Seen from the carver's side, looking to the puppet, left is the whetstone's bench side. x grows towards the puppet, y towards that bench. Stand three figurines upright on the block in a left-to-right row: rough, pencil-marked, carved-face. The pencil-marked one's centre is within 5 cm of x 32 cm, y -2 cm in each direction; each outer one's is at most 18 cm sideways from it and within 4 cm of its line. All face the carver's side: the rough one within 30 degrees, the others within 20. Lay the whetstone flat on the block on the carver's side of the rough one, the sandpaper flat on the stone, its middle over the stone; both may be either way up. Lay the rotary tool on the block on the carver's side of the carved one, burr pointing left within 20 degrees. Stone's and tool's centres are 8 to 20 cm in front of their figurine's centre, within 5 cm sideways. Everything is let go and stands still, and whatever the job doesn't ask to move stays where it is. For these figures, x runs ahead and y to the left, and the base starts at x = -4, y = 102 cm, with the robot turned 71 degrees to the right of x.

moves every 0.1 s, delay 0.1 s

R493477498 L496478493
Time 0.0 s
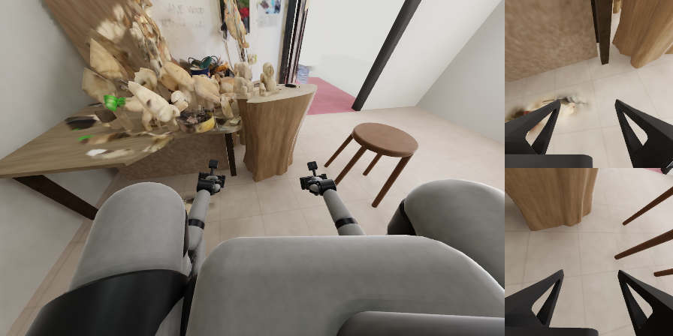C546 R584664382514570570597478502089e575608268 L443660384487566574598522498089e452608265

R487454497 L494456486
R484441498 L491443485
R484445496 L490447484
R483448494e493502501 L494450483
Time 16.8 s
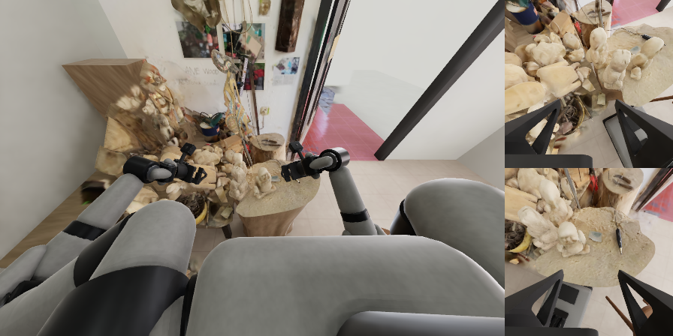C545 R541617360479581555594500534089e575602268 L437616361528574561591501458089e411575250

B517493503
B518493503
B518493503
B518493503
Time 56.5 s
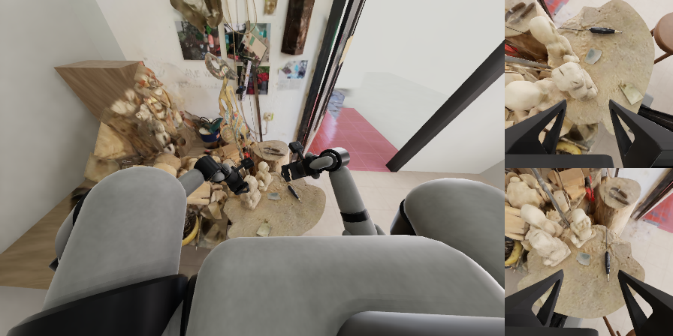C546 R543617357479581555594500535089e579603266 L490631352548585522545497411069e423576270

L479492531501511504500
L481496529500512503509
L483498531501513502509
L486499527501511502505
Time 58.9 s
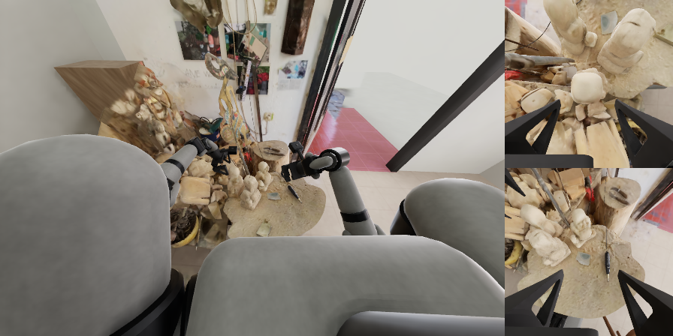C546 R543617358479581555594500535089e578603266 L468638384544590499498500400088e442566296

L499498501
hold
hold
L505513501500501500500
L509527503500502500500
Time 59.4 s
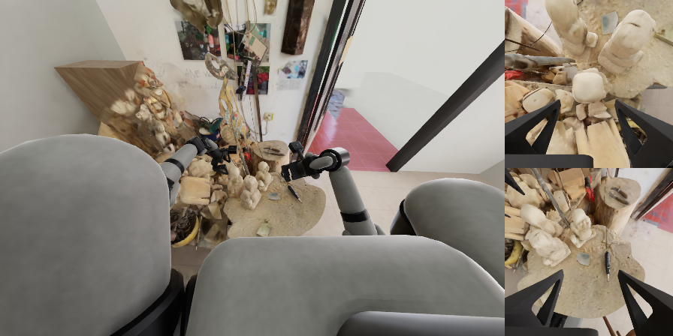C546 R543617358479581555594500535089e578603266 L468639385543590500498501400088e444566297

L511524501
L516521499
L513519501
L511516500
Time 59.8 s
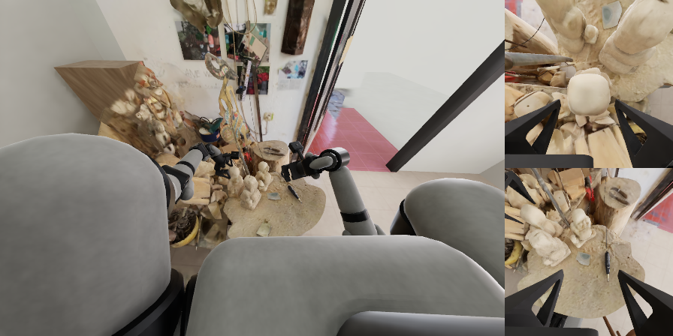C546 R543617358479581555594500535089e578603266 L470649385543590499497500400088e452568301

L512512500
L510511499
L508509497499501500460
L505506496499501500460
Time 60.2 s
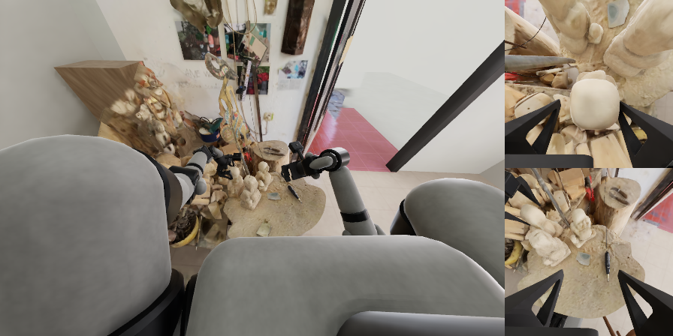C546 R543617358479581555594500535089e578603266 L473652386543590500497501400074e457569303

L503502498500500500460
L502501499500500500460
L500500499500499499460
L501500500500499499460
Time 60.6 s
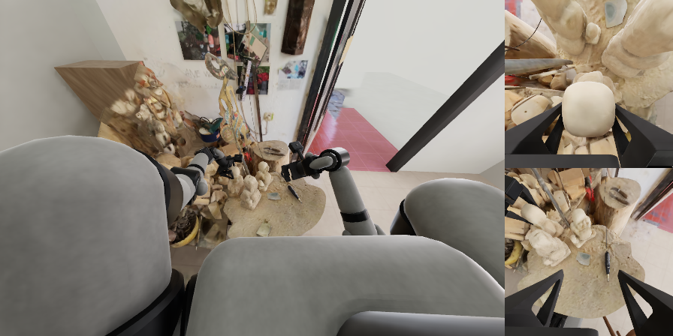C546 R543617358479581555594500535089e578603266 L474653385543590499496501400064e457570302

L500489501
L499479503
L496483503
L492487507e496489503
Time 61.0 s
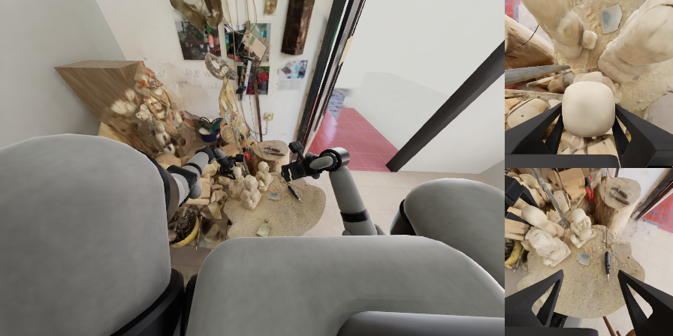C546 R544617357479581555594500535089e578603266 L475650384544590497496499400064e454568302

L496491505e499490503
L499493504
L500494504
L499493505
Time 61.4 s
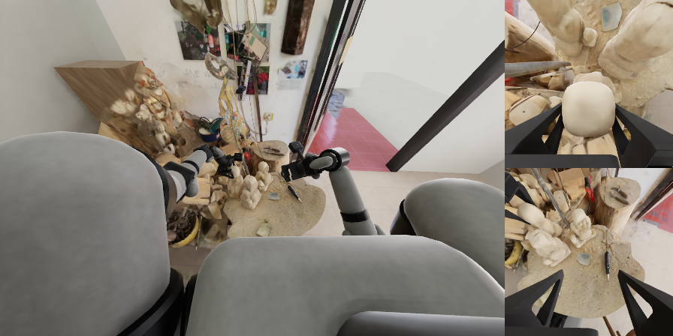C546 R543617358479581555594500535089e578603266 L474650384543590497496499400064e453566302

L500494505
L500495503
L499498501
hold
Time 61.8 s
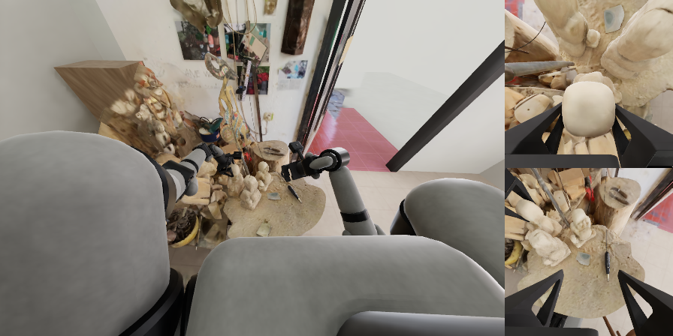C546 R543617357479581555594500535089e578603266 L474648385544590499497500400064e453565303

hold
L500501498
hold
hold
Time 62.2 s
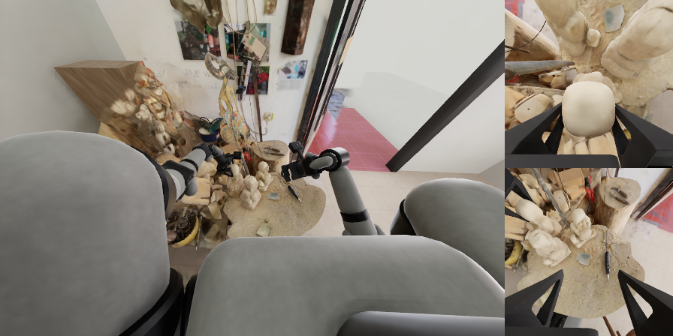C546 R543617358479581555594500535089e578603266 L473648385544590499497500400064e452565302

hold
hold
L494495495501496501490
L493498487499494501490
L480496480499488503490
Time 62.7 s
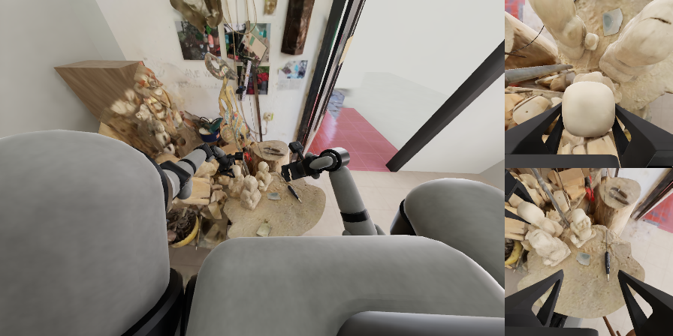C546 R544617357479581555594500535089e578603266 L476648382544590499498499400064e447564299

L475495483500487503490
L477496476499488503490e461494473
L477495474500484503490e462492471
L484497476500488502490
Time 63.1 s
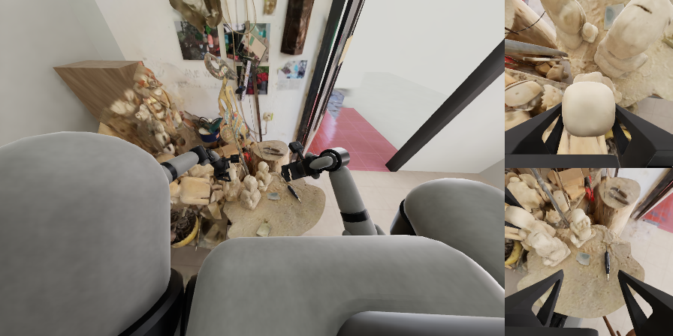C546 R543617358479581555594500535089e578603266 L469645373541591508519500402064e433561290

L482500474499486503490
L482497470499482503490
L490496479499489502490
L492497479499488502490
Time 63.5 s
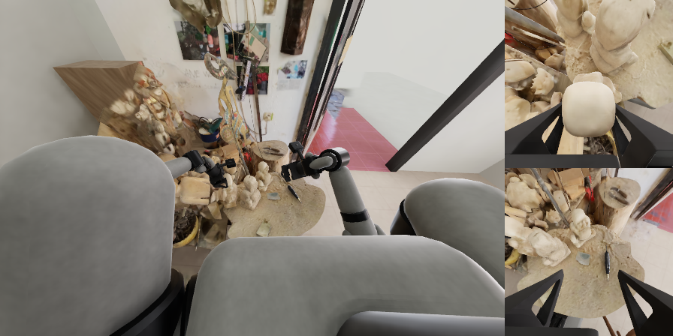C546 R543617358479581555594500535089e578603266 L465645362536592512536498407064e423557281

L494495474500482503490
L504495465499482503490
L506498464498482503490
L504499476498489502490
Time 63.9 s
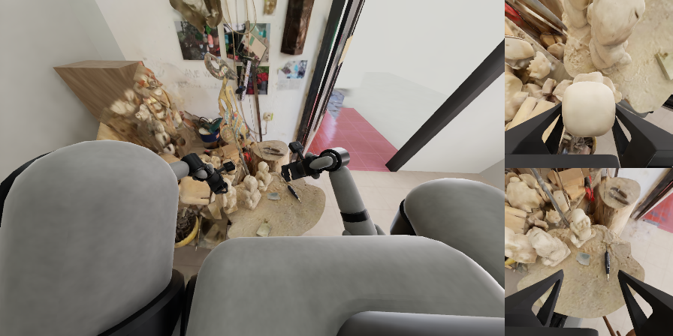C546 R543617357479581555594500535089e578603266 L466643351528594521559500420064e419556276

L509497481499490502490
L514493481501485503490
L517495480500489501490
L518499479498490501490
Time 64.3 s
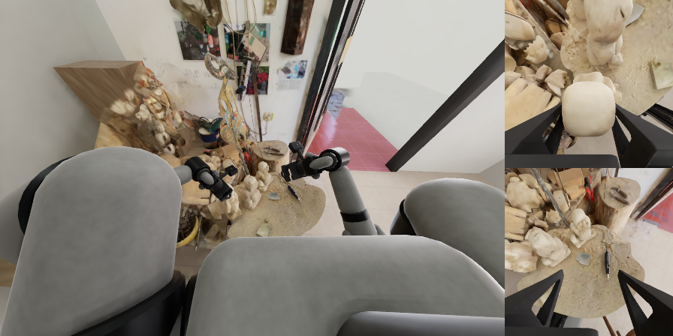C546 R543617357479581555594500535089e579603266 L471641343522594525572501430064e418560272

L516498481499488502490
L521495484500490501490e510544485
L516497488499494500490e519564475
L513506485499495499490
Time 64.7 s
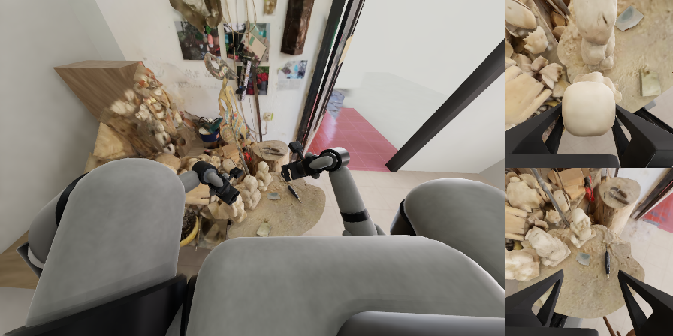C546 R543617357479581555594500535089e579603266 L475639339513595529582506443064e424577266

L514512481497495499490
L517510483498495498490
L514504490500497498490
L507500497501497500490
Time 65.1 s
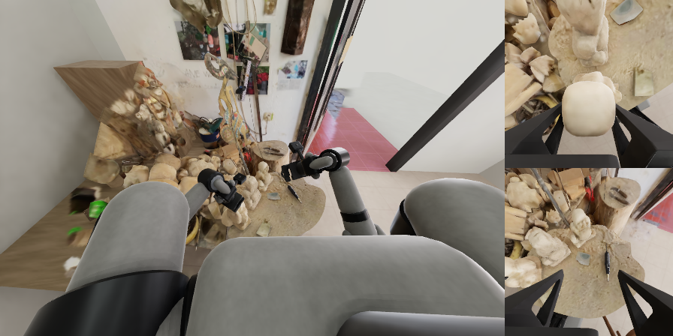C546 R543617357479581555594500535089e579603266 L481643332514596526584502446064e433593258

L502500498e513512494
L502502499
L501503500
L500504499e505504495
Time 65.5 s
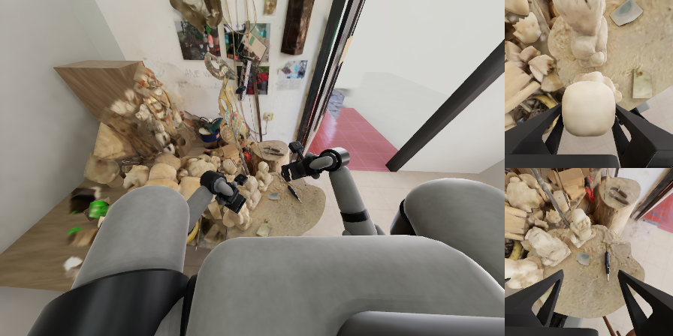C546 R543617357479581555594500535089e579603266 L481643332512595527585504448064e436597256

L500505498e506505495
L502502498
L502500499
L501500499500499499527
